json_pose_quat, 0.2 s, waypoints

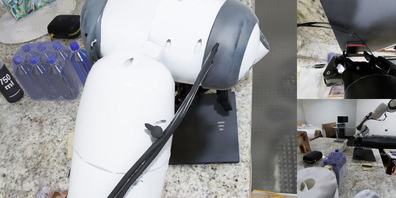R 552 -18 63, 8 79 -61, -100 8 -2, 75. Camera -144 -184 789, 69 21 -69, 6 -97 -24
{"arm": {"position": [0.552, -0.018, 0.063], "rotation": [0.331, -0.612, 0.656, 0.293], "gripper": 0.075}}

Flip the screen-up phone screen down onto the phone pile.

{"arm": {"position": [0.544, -0.021, 0.054], "rotation": [0.308, -0.619, 0.661, 0.292], "gripper": 0.036}}
